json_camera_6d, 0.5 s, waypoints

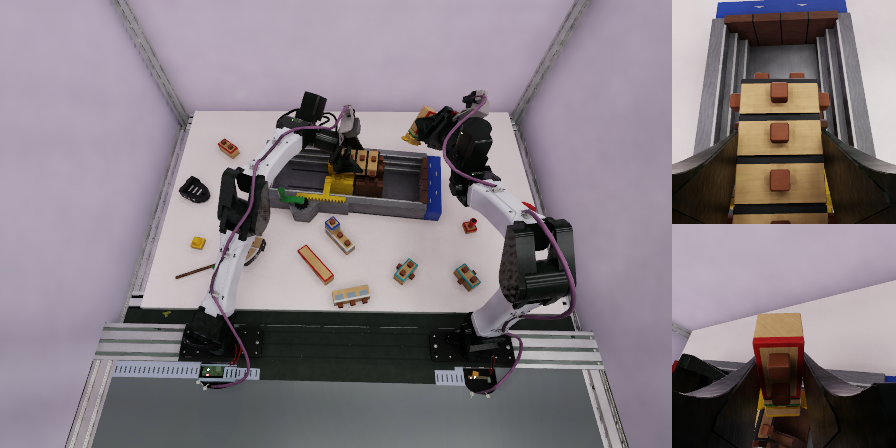R 227 -260 919, -24 -81 53, 85 9 52, 31. L 70 -181 1017, 94 25 24, -13 89 -43, 63. Camera 935, -2 -48 -88
{"right": {"position": [0.227, -0.260, 0.919], "rotation": [0.471, -0.574, -0.670, 0.849, 0.087, 0.521], "gripper": 0.031}, "left": {"position": [0.070, -0.181, 1.017], "rotation": [0.317, -0.376, -0.870, -0.126, 0.893, -0.432], "gripper": 0.063}}

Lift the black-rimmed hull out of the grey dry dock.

{"right": {"position": [0.227, -0.260, 0.919], "rotation": [0.471, -0.573, -0.671, 0.849, 0.087, 0.521], "gripper": 0.000}, "left": {"position": [0.071, -0.191, 1.004], "rotation": [0.301, -0.349, -0.887, -0.124, 0.908, -0.400], "gripper": 0.022}}
